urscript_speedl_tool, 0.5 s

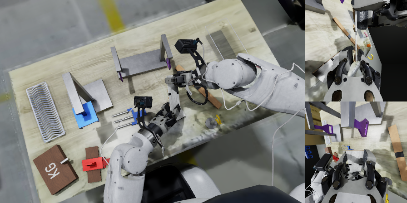R 69 749 284, -63 75 22, 77 55 32, 48. L 83 790 193, 63 30 72, 61 -76 -22, 11. Camera 908, 0 96 26, 100 0 0

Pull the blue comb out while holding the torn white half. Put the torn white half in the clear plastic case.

speedl(in_tool([-0.001, -0.001, 0.000, 0.00, 0.00, 0.00]), a=5) # right
rq_move(247) # right
speedl(in_tool([-0.001, 0.002, -0.042, 0.00, 0.00, -0.01]), a=5) # left
rq_move(191) # left
